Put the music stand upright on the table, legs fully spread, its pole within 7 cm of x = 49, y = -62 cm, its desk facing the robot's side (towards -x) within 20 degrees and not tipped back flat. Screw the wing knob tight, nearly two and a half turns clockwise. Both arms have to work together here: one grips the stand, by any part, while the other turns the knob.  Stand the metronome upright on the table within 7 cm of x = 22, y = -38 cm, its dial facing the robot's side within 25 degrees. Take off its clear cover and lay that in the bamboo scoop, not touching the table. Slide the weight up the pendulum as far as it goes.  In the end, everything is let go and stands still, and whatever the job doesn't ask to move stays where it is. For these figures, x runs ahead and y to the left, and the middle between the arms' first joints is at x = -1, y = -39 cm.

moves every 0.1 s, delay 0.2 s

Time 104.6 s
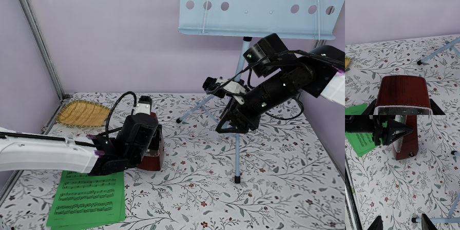C540 R533598357444580523539500592045 L486620383515533593598503483054

R503501499 L506465471508495488490
R503501499 L508465470507495488490
R503501499 L502464476508493489490
R503501499 L506465473507494489490
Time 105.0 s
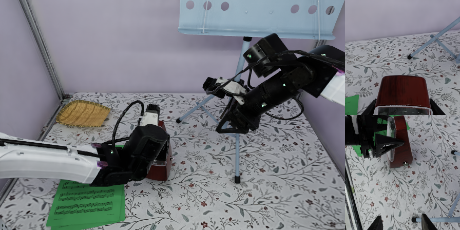C540 R533598357444580523539500592045 L492621375519533593598503479054

R503501499 L508465473507494488490
R503501499 L508470475507493489490
R503501499 L510475477507494489490
R502501499 L505484486506493491490
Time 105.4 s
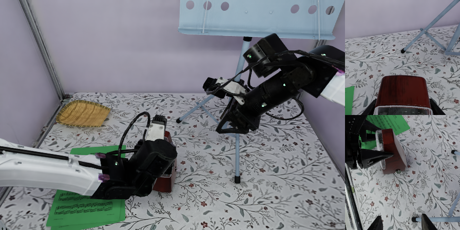C540 R533598357444580523539500592045 L497622365522534592597504476054

R502501499 L499491495505492493490
R502500499 L495495500505492495490
R502500498 L493490502505492495490
R502500498 L493489502506492494490
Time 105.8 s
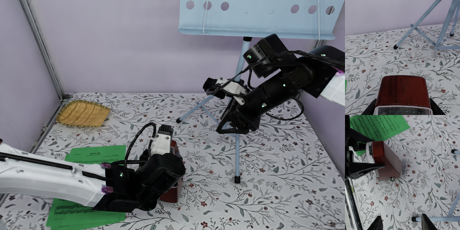C540 R533598357445580523540501592045 L501625358524534591596503473054

R502500499 L492491502505493495490
L492493501505493495490
L492496501505493496490
L492499501504493497490
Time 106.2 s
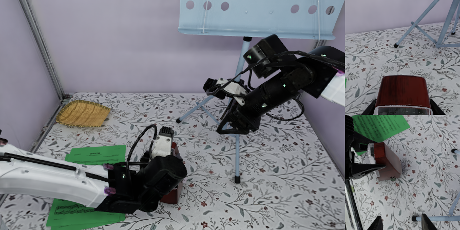C540 R534598357445580523540501592045 L501626358524534591596503474054

L491502501504494498490
L491504501504494498490
L491504500503495499490
L491503500503495499490
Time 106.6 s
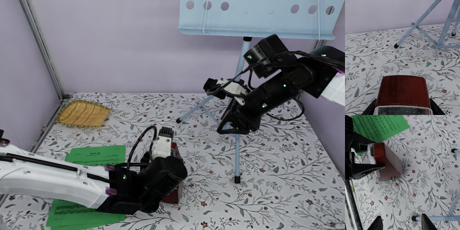C540 R534598357445580523540501592045 L501626358523533591597502475054

L491503500502495500490
L491503500502495500490
L491503500502496500490
L491503500502495500490
